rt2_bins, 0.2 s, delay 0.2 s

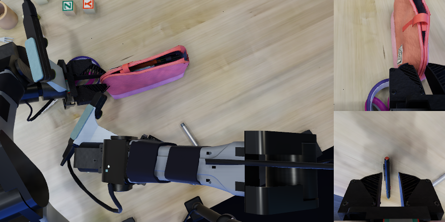R 134 44 29, -13 -11 -99, 60 -80 1, 31. L 361 58 62, -15 -87 -46, -99 17 1, 23. Camera 149 -2 764, 11 -5 -99, -43 -90 0

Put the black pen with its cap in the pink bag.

0 128 128 124 128 128 128 170 128 128 128 128 128 128 255
